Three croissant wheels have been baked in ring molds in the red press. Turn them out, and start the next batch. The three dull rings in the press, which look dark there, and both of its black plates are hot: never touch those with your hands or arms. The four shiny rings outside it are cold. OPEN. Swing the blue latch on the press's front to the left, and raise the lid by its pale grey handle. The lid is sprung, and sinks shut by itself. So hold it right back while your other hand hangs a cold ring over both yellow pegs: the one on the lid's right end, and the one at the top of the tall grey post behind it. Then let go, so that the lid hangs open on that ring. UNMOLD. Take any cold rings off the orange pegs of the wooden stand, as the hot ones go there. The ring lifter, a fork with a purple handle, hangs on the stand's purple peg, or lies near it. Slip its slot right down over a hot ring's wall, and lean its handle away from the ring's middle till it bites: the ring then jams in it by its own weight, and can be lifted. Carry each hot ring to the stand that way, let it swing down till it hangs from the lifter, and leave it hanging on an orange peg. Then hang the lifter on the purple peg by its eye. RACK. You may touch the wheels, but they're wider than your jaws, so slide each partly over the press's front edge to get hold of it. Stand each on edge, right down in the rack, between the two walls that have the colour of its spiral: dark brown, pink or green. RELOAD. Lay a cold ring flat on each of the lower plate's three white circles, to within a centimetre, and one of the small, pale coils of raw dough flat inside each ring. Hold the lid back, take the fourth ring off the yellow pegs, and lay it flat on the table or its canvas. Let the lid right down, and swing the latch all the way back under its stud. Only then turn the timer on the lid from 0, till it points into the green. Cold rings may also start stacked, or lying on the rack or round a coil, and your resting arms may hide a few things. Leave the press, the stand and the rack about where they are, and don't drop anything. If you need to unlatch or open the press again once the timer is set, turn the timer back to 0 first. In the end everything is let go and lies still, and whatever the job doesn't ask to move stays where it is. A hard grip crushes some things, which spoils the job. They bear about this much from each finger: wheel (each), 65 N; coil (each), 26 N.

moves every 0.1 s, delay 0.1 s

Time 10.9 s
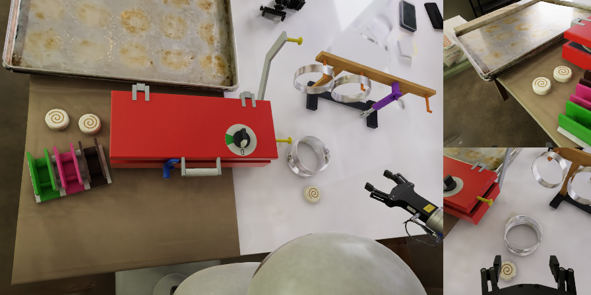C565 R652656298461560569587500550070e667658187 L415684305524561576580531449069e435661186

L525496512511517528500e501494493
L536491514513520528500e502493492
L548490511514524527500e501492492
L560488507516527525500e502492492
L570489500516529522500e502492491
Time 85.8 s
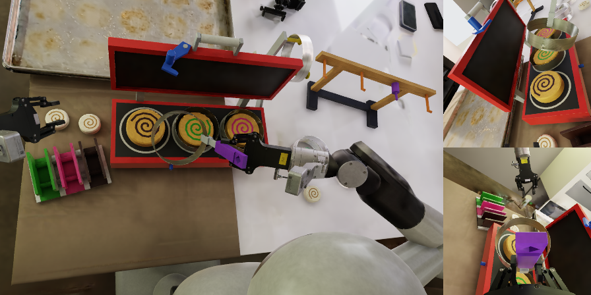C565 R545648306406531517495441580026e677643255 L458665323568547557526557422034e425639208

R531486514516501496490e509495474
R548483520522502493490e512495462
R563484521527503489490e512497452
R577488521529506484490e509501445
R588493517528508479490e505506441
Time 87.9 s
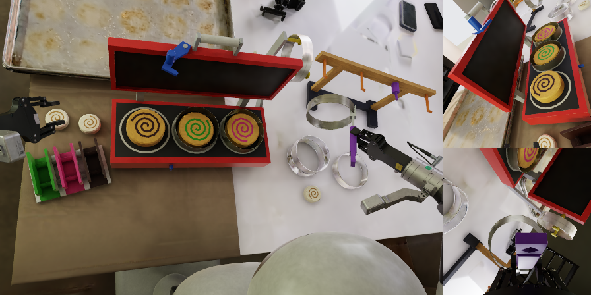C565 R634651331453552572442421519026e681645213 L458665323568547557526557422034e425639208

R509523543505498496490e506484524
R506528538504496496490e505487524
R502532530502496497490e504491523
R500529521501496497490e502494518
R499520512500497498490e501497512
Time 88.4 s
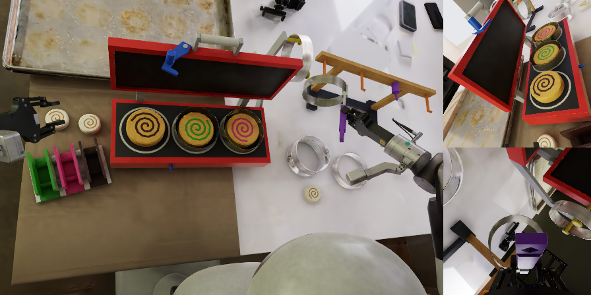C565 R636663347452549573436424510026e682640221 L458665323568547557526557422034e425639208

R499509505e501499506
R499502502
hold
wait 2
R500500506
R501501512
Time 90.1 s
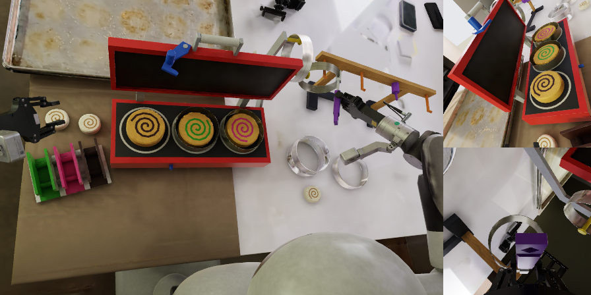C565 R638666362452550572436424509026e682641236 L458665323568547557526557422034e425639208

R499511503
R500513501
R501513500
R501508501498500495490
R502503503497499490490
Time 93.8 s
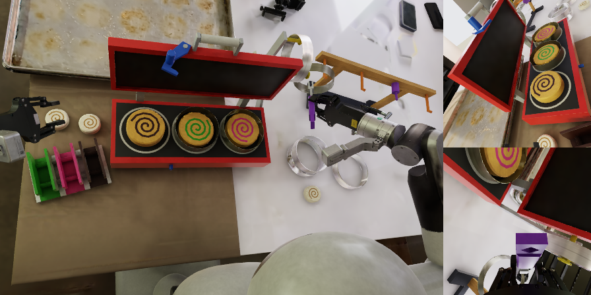C565 R604661344445564554459424550026e681642244 L458665323568547557526557422034e425639208

R459513471478502512490e497503514
R468511474483501509490e498503510
R481507483490500505490e499502506
R493504493495500502490e499501503
R498502499
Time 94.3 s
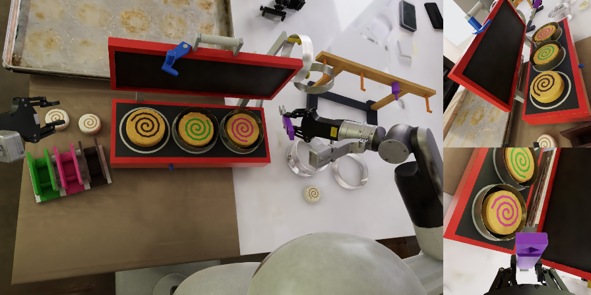C565 R593665335439568540468432566026e680643248 L458665323568547557526557422034e425639208

hold
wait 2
R497499501499501501490e499500502
R488495502497502506490e498501506
R476489504495504511490e497503511
R468486506492507515490e495504517
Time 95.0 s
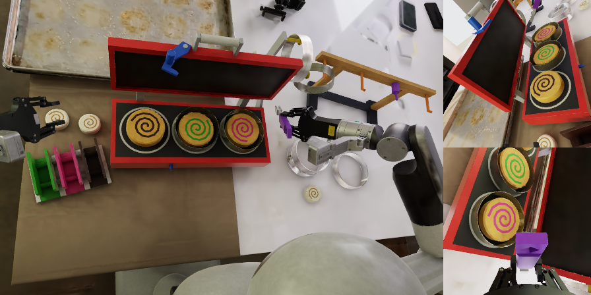C565 R586661336433563539480434573026e678644252 L458665323568547557526557422034e425639208

R461484506489508518490e493505521
R460486506485509519490e491506523
R460490504482510518490e489506525
R462495501480510515490e488507526
R465501497479509512490e486508526
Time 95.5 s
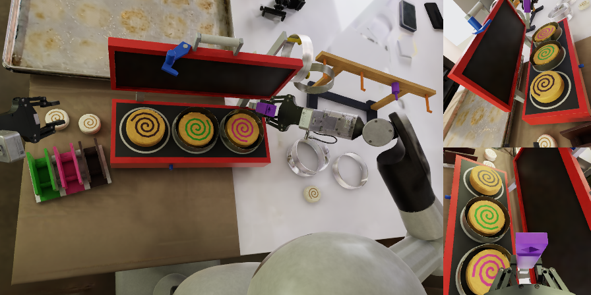C565 R567656337423553534513461591026e673646263 L458665323568547557526557422034e425639208

R468507493478508508490e486508525
R472511489478506505490e485507523
R475512486481504503490e486506520
R481512486484503500490e488506516
R487510487488501499490e490504512
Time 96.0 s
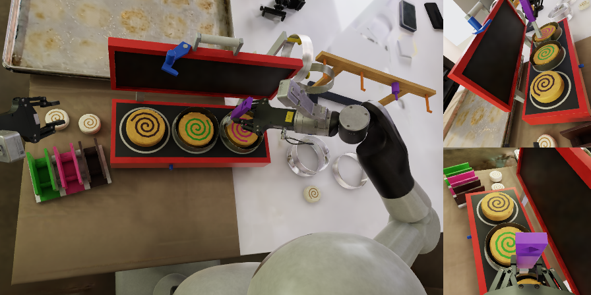C565 R556661331423559523524494597026e667649272 L458665323568547557526557422034e425639208

R491505492493500500490e494503507
R497503498e498501503
hold
hold
hold
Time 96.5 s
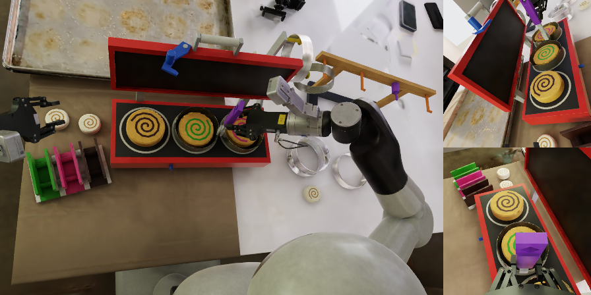C565 R554663329423561519524500597026e665650274 L458665323568547557526557422034e425639208

hold
R500502500
R500505500
R501507499
R501508500
R501507501e503494497
R501507500e503493497
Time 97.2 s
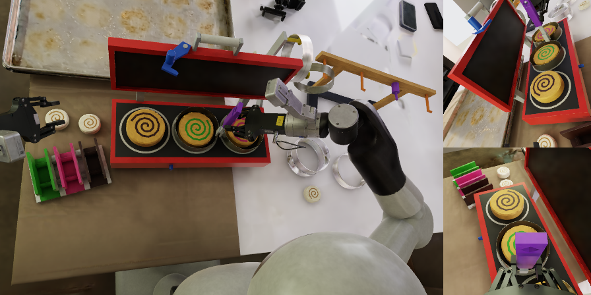C565 R553666329423561518523501597026e666650273 L458665323568547557526557422034e425639208

R502506501
R501508500
R501510500
R501511500
R501509500
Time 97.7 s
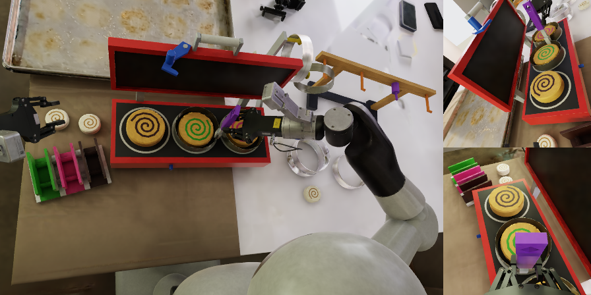C565 R553670329423561519524500597026e667650272 L458665323568547557526557422034e425639208

R501508500
R502506500501500501490
R502504499501500502490e506496493
R504503499501501504490e508497489
R506501499502500506490
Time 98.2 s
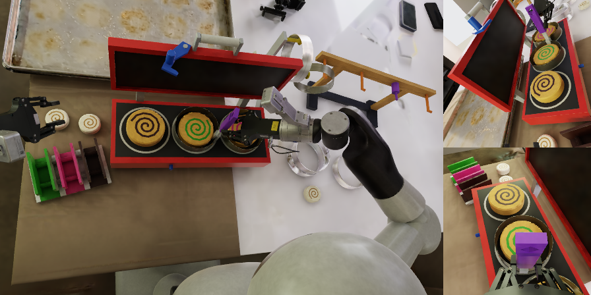C565 R554672329420556520524500597026e669650269 L458665323568547557526557422034e425639208

R507502498502500506490
R507502498501501506490
R506502498501500506490
R506503499502500506490
R505503499502500506490
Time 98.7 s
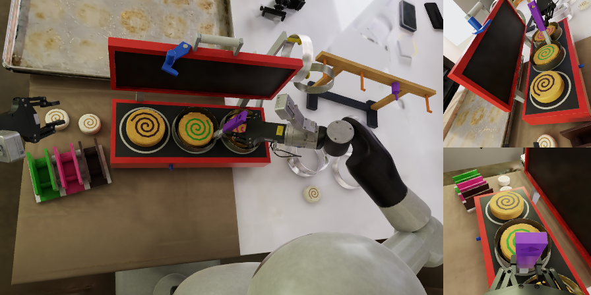C565 R556672329413545521523499597026e673651263 L458665323568547557526557422034e425639208

R505503498501500505490
R504502498500500504490
R503501498500500503490
R501495499
R500489499500500499490
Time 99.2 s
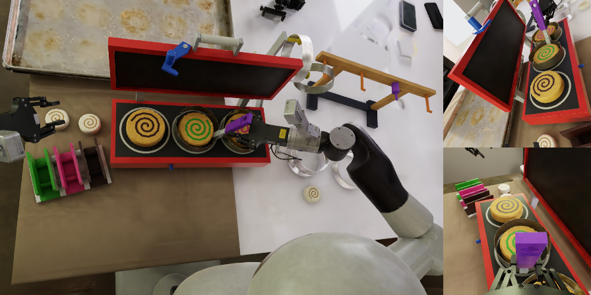C565 R558672328411540522524500597026e675651260 L458665323568547557526557422034e425639208

R499485499
R498483499500500498490
R497483499
R497485500
R498486501500499498490
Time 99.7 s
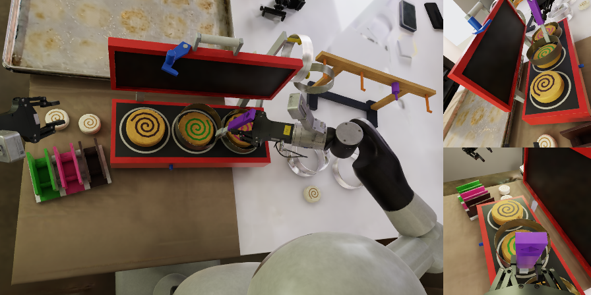C565 R558665328413544522524500597026e674649262 L458665323568547557526557422034e425639208

R498485501
R496481500501500498490
R498485500
R498490500
R499496500
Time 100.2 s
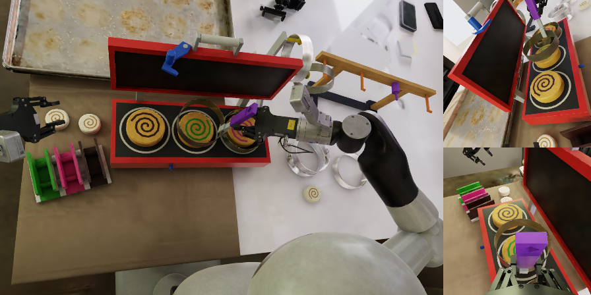C565 R557659328414546522524500597026e673648264 L458665323568547557526557422034e425639208

hold
hold
R504492499503499500490e502499497
R516474495512497501490e508497484
R531457488524495499490e516493465
R544453477533493492490e520487450
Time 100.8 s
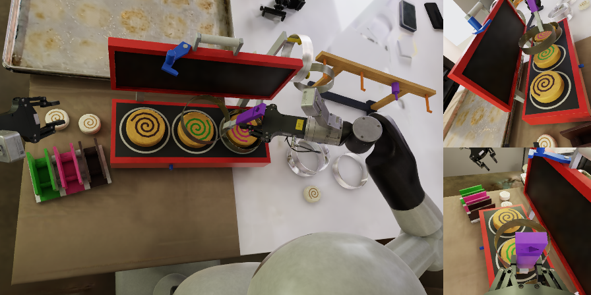C565 R565646324413541526517475595026e676645254 L458665323568547557526557422034e425639208

R551463465538490482490e518481440
R554482458537489471490e513477435
R555498459533491461490e506475438
R554508466527493458490e500472444
R550520474518495458490e496472454
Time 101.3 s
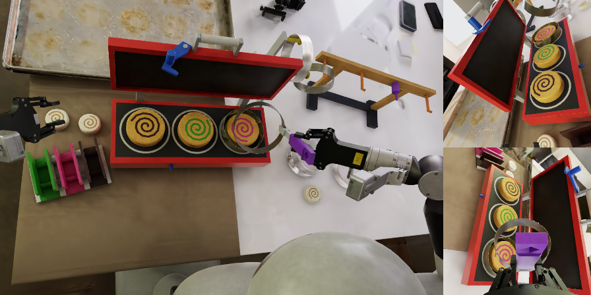C565 R592642306437566541468429563026e682637231 L458665323568547557526557422034e425639208

R534514486509499473490e496482472
R513506495503500490490e498493488
R504501499
hold
hold
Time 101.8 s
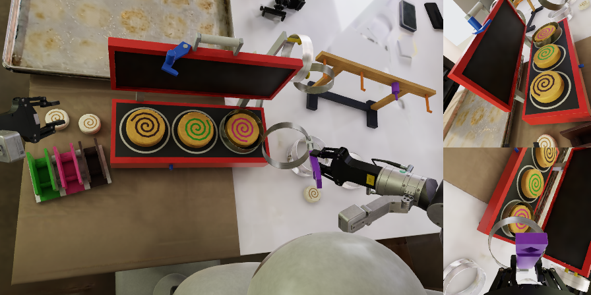C565 R598644304448572545457432559026e682631221 L458665323568547557526557422034e425639208

hold
R504500504501501499490e500499498
R514499513504502497490e499498496
R528498525508504495490e498496492
R542499533510505492490e497494489
R555500536511506488490e497493488
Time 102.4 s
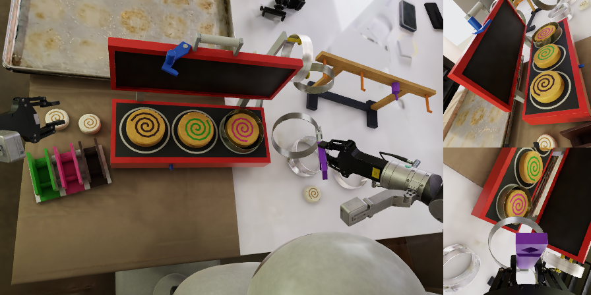C565 R608644313455570555454429553026e681630219 L458665323568547557526557422034e425639208

R567502536510506484490e496491487
R577506530509506481490e495490485
R584511522506506479490e494490483
R587513511502505478490e494490484
R587516501499505478490e493490485
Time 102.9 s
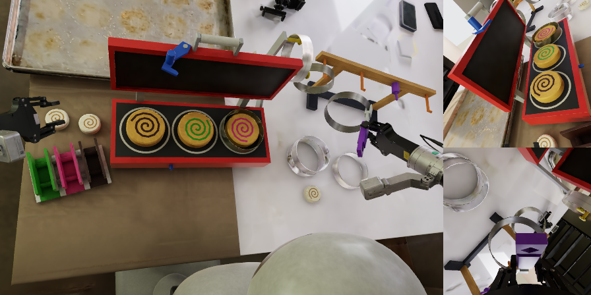C565 R648647329486571569433442546026e679625211 L458665323568547557526557422034e425639208

R583518492496504480490e493491486
R574518485493503482490e494492488
R562515481493504485490e494493490
R546512482494503489490e495494492
R528507488496502494490e497496496
